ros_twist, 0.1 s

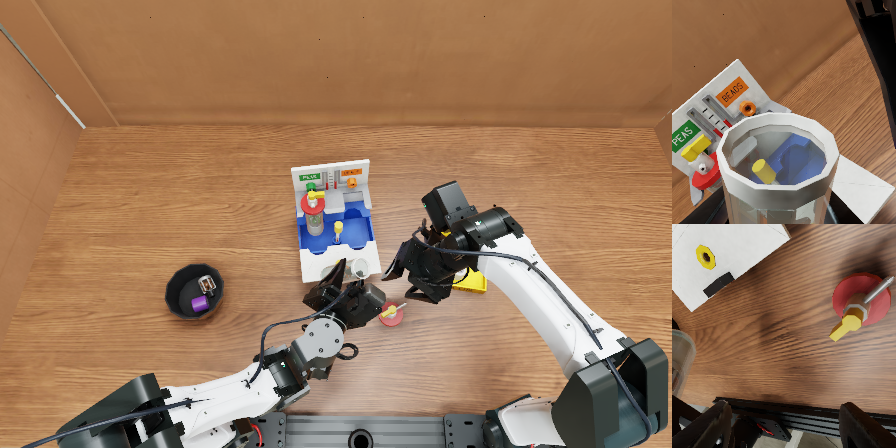R 248 -62 172, -5 50 -87, -44 -79 -43, 55. L 263 31 193, 93 -32 -15, -35 -75 -57, 38. Camera -18 47 923, 46 1 -89, 1 -100 -1

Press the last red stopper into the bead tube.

right_twist: {linear: {x: -0.005, y: 0.013, z: -0.087}, angular: {x: -0.62, y: 0.18, z: -0.19}}
right_gripper: {position: 0.064}
left_twist: {linear: {x: -0.002, y: 0.004, z: 0.003}, angular: {x: 0.02, y: -0.01, z: -0.01}}
left_gripper: {position: 0.028}
